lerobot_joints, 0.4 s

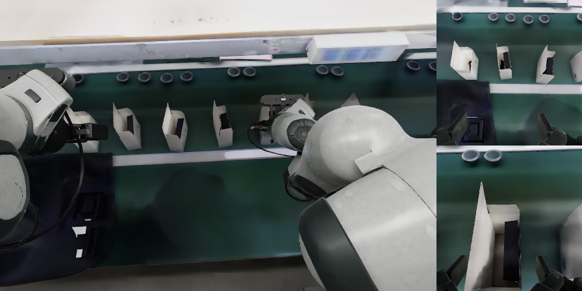R joints -118 -32 130 -141 -30 199 57, 580 -168 92, 58 -3 -81, -5 -100 0, 89. L joints 5 -49 -4 -159 -5 136 4, 404 316 372, 45 0 -89, 0 -100 0, 89. Camera 121 39 852, 45 -3 -89, -6 -100 0
{"right_j1.pos": -118.3, "right_j2.pos": -32.5, "right_j3.pos": 130.0, "right_j4.pos": -141.2, "right_j5.pos": -29.9, "right_j6.pos": 199.2, "right_j7.pos": 57.1, "right_grip.pos": 100, "left_j1.pos": 4.8, "left_j2.pos": -49.3, "left_j3.pos": -3.8, "left_j4.pos": -159.2, "left_j5.pos": -5.4, "left_j6.pos": 136.1, "left_j7.pos": 4.1, "left_grip.pos": 100}

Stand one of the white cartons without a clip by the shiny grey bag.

{"right_j1.pos": -118.1, "right_j2.pos": -32.3, "right_j3.pos": 129.8, "right_j4.pos": -141.4, "right_j5.pos": -29.8, "right_j6.pos": 199.2, "right_j7.pos": 57.1, "right_grip.pos": 53, "left_j1.pos": 4.8, "left_j2.pos": -49.3, "left_j3.pos": -3.8, "left_j4.pos": -159.2, "left_j5.pos": -5.4, "left_j6.pos": 136.1, "left_j7.pos": 4.1, "left_grip.pos": 100}
